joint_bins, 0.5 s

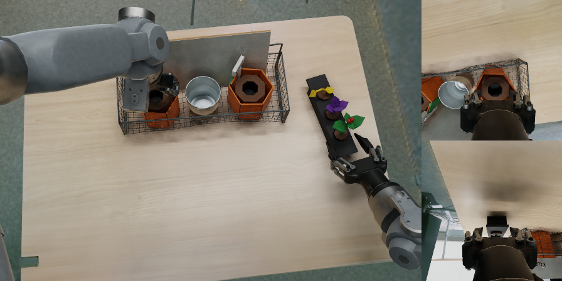R joints -32 30 -73 95 -114 -28 -34, 432 -280 27, 83 17 -53, -20 98 0, 65. L joints -26 -72 111 -75 26 -25 29, 559 115 89, 16 -3 -99, 19 98 0, 64. Camera 100 46 1077, 33 -4 -94, -11 -99 0

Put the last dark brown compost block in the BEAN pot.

115 127 144 127 124 132 131 60 135 128 124 132 131 128 129 189
